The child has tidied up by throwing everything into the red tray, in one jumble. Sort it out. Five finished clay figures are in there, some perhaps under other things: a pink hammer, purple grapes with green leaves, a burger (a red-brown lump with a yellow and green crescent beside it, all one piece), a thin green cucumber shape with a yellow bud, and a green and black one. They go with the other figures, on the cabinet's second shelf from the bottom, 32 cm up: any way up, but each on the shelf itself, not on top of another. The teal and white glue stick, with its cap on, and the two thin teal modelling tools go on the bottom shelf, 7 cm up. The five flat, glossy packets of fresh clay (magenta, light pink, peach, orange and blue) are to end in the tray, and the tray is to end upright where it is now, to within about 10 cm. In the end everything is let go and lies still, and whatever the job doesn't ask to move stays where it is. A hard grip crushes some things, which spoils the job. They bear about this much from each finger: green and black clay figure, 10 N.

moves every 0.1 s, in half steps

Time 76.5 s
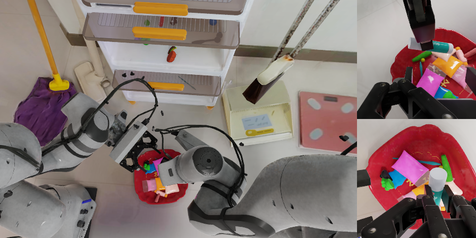C570 R496722274475597504583524449021e583578242 L479713283561570462439511422081e403578239

R505474518492532493490 L448412535527506512513
R507468516489540491490 L446414537535510518500
R507464516489546489490 L442414542541514521500
R507460518489550489490 L441414546546514525500
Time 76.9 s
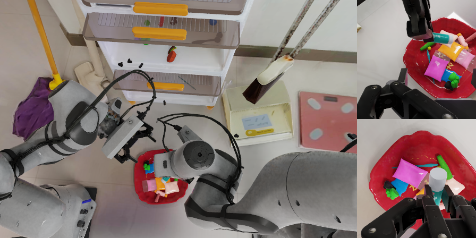C570 R496720276481598503572516432021e584578241 L475702291554579472433520429089e396582221

R509460519489550489490 L441416548548514527500
R509460519491552487490 L441418550548514531500
R511462521493552486490 L443418552546516533500
R509462521493552484490 L443418554544516533500e518568395
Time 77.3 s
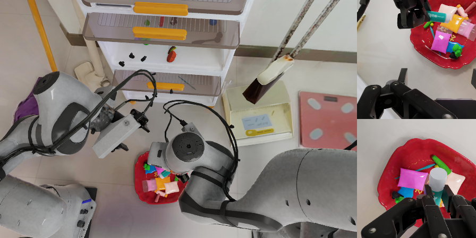C570 R496715278489599501552507415021e586577240 L469691298542590488423528442089e393590205

R509464521495552484490 L441418554542516535500e527564410
R509464521497550484490 L437420556542516535500
R509474517499536490490 L446442541530510528500
R509478519501534490490 L440444540528510526500
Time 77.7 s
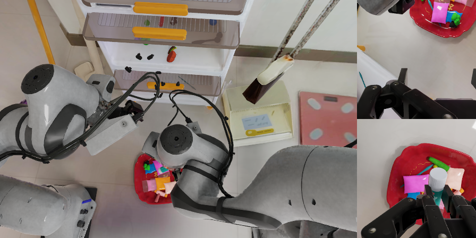C570 R496711280495600500531501405021e587577239 L463681306530595504416528455089e394597196

R511480521503536490490 L432446540528514528500
R511482521503532492490 L434450538524514527500
R508486528510532493490 L426444541524514527500
R506490532512532495490 L420442541524514527500
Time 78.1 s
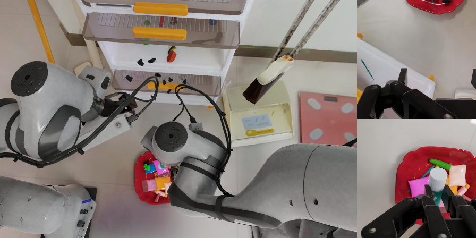C570 R497709282499600502515502401021e586577239 L457674312521597515410525465089e396600192

R506494534516532495490 L413440543524514527500
R506498536516532495490 L404440542524514525500
R504500536518530497490 L398442540521516523500
R504502538518530497490 L394442539519516521500
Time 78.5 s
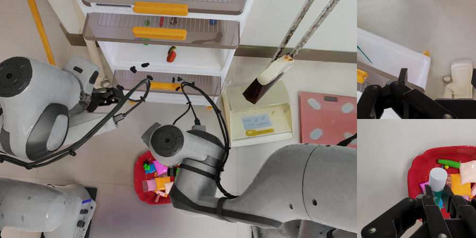C570 R497708286501600509499509400021e586577239 L446667319513596526405519476089e398604188

R502502532514524499490 L412454530515512517500e525528476
R500502532514524501490 L410458528513510515500e525526478
R498502534516524501490 L404460528513510517500
R498504536518526503490 L394458531513510517500
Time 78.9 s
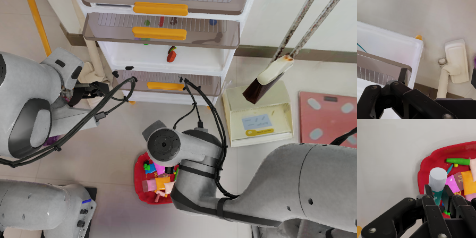C570 R497708289503599515485515402021e585577239 L436661324510594533402515485089e400607186

R498504532516520503490 L407464524511508515500
R496504532516520505490 L407464524511508513500
R496504532516522505490 L403466526511508513500
R494504536518526505490 L392462531513510513500
